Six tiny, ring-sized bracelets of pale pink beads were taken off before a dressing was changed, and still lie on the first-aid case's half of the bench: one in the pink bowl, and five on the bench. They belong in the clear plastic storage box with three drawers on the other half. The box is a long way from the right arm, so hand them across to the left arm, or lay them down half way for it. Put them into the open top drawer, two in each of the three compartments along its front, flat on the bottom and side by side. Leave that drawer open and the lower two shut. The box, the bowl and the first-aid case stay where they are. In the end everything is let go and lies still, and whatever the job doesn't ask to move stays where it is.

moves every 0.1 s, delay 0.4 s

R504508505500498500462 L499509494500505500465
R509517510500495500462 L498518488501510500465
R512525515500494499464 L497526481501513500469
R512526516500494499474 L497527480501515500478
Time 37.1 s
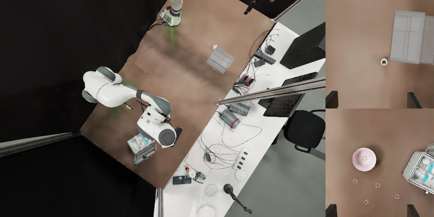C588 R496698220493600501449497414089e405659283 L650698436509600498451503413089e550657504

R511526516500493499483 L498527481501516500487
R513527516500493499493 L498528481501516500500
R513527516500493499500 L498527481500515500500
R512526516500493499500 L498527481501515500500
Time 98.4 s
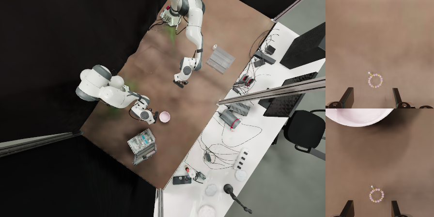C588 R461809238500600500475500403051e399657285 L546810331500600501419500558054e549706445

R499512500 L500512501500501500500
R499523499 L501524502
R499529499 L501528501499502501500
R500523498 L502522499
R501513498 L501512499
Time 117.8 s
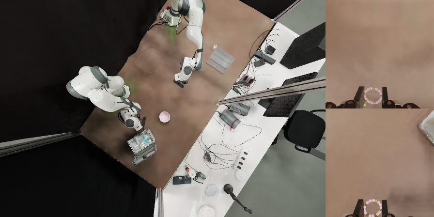C588 R434809225500600501482500402025e391655286 L550809332500600501419500559026e551704446

R526500523 L530495508499500499490
R526501523 L531495509
R526501523 L531495509499499500490
R526501522 L530495508
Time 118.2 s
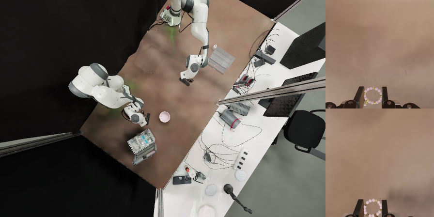C588 R444809235500600500482500402025e393655289 L564806336501600500419501558026e556700450

R526501522 L530495508499500499490
R526501523 L530495508
R526502524 L531494508
R526501523 L532495508499500499490
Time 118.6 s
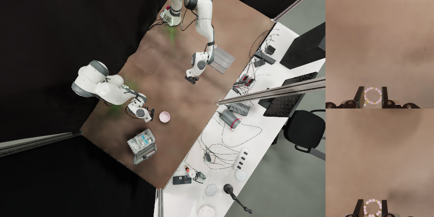C588 R455809245500600500482500402025e395655290 L577804340501600499418502558026e561698453

R526501522 L531495508
R526501522 L530495508
R526502523 L530494508499500500490
R525502522 L531494508
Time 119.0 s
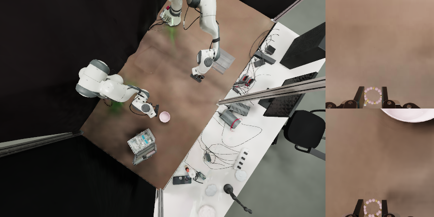C588 R465810255500600500482500402025e399656291 L591801344502600498418503558026e565696457

R525501522 L531494508499500499490
R526501522 L531495508
R526502523 L531495508499499499490
R526502523 L532495507
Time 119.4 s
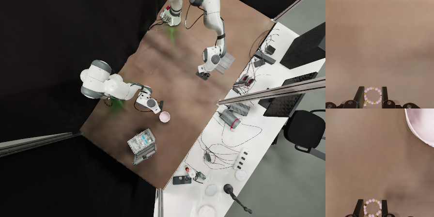C588 R476810265500600500482500402025e403657289 L604799348503600497418504557026e569695460

R526501522 L531495507
R526501522 L530495507
R526502522 L531496507499500499490
R526502523 L532496507
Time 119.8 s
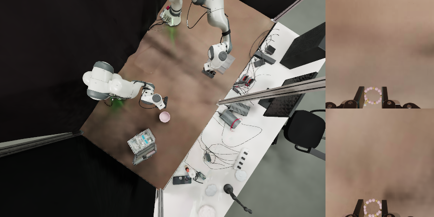C588 R486810275500600500482500402025e408659288 L618796352504600495418506557026e573696462

R526501522 L532497507
R526501522 L532497506
R526502522 L532498506499500500490
R526503522 L532499507
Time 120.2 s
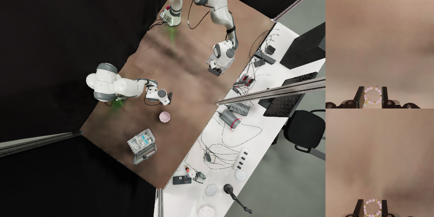C588 R497810285500600501482501402025e414662287 L631794356505600495418507556026e577698464

R526502521 L531500508499500499490
R526502521 L530500507
R526502522 L523504504
R526502522 L520509503
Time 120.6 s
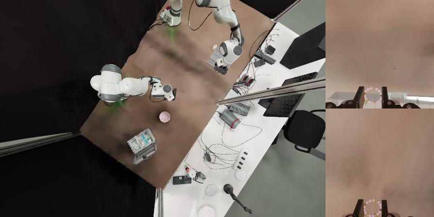C588 R508810296500600501482501402025e421665286 L645793359505600493418508556026e581702465

R526502521 L510516500
R526502520 L504519499
R526503521 L499518497
R526503521 L500515496
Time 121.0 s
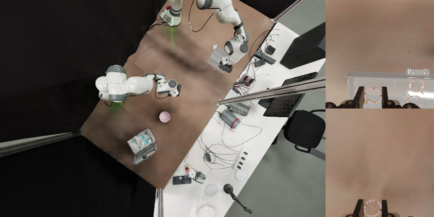C588 R518810306500600501482501402025e429670287 L655794362506600493418509556026e583707465

R527503521 L501512497
R527502521 L501510497
R527503521 L502506499500499499514
R526503521 L502503499500499499508
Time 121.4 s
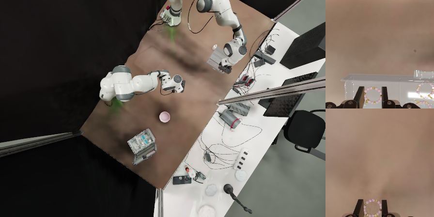C588 R528811316500600501482501402025e436675289 L655801362505600493418508557026e584712464

R526507521 L502501499500500499508
R525511520
R517519512 L501496500
R509525504 L500491500
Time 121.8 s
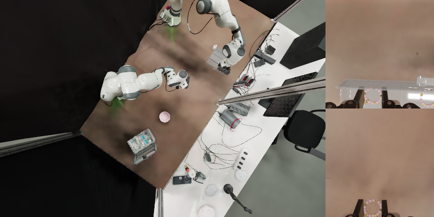C588 R539811326500600501482501402025e443682293 L655804361505600493418508556033e584713463

R503521498 L500480501
R503515499 L499474501
R502507500499500500526 L500471501
R501504500499500500526 L500473500
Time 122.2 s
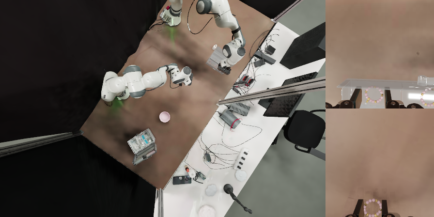C588 R545817332499600501482501402025e449689296 L656802361506600493418509556033e584712463

R501503498499500500526 L500486500
R501502498499500500518 L500497500
R501497499499500500509 L500504499
R501492499 L500502499
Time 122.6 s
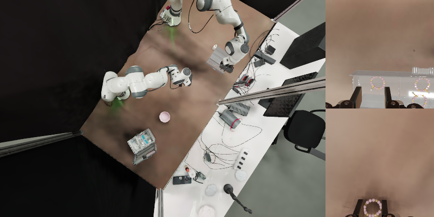C588 R546821332499600501482501402033e451692296 L656790361506600493418509556033e583708464

R500486499
R499485500
R498488500
R499492499
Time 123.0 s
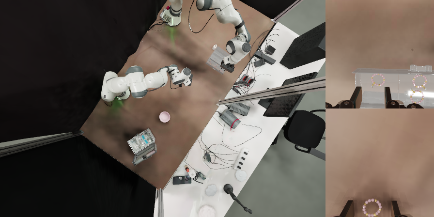C588 R546819332499600500482500402051e451691296 L655790361506600493418509556033e583708464

R499494499
R499494499
R499494500
R499494500
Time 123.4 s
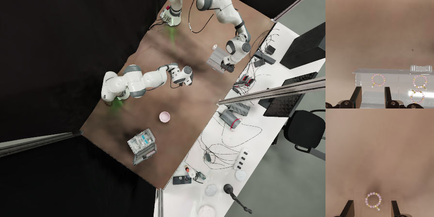C588 R546813332499600500482500402051e449688296 L655790361506600493418509556033e583708464

R499495500
R499497499
hold
hold
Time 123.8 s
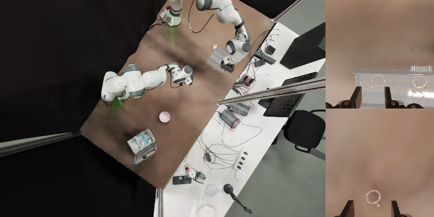C588 R546810332499600500482500402051e448687296 L655790361506600493418509556033e583707464

hold
hold
hold
R495497493 L490502497500500500521
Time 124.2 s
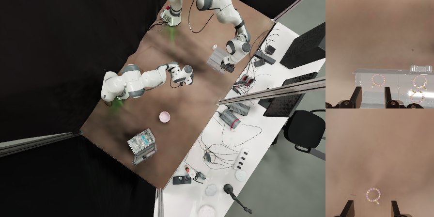C588 R546809332499600500482500402051e447686296 L655790361506600493418509556033e583707464

R489492486 L479504494500499500521
R482487478 L469505492500500500518
R479485478 L468505493501500500509
R478487478 L468505493
R479487479 L468506492
R479487478 L467506492500500501500
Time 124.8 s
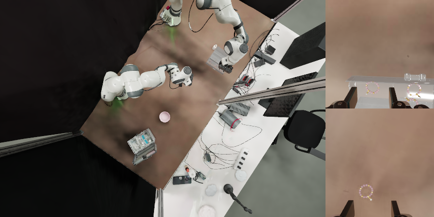C588 R542806326499600500482499402051e443682294 L648791359506600493418509556054e581704464

R479487478 L468505493
R479487478 L469505492501500501500
R479487479 L467505492
R480486479 L467506492
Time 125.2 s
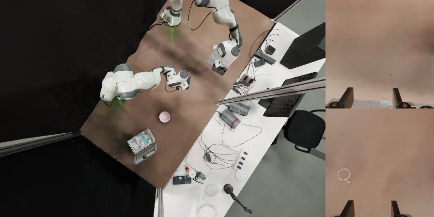C588 R534801316499600500482499402051e435674292 L634794355505600494417508556055e577699463

R480486479 L468505492
R480487478 L469506493501500501500
R479487478 L468506492
R479487479 L468506491
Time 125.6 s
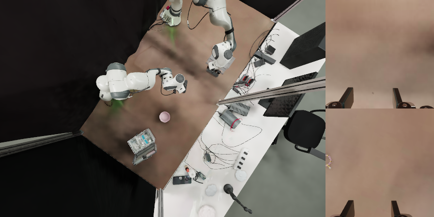C588 R526795307499600500482499402051e426667291 L620796352504600495417506556055e573697462

R479486479 L468506491
R479486479 L468505492501499500500
R479487478 L468505492
R480487478 L468505492
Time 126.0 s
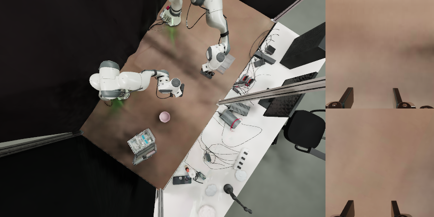C588 R517790297499600500482500402051e416662291 L606799348503600496417505556055e569695460

R480487478 L469507492501500501500
R480486478 L469507491
R479486478 L468506490
R479486478 L467505491
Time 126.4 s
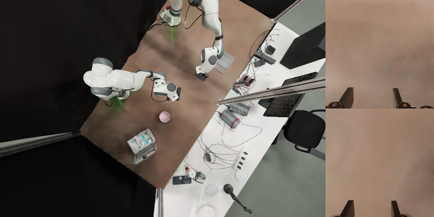C588 R509784287499600500482500402051e406658294 L592801345503600497417504555055e565695457

R479487478 L468505491
R488492488 L469506491501500501500
R497498498 L469507491
R502501503 L468507490
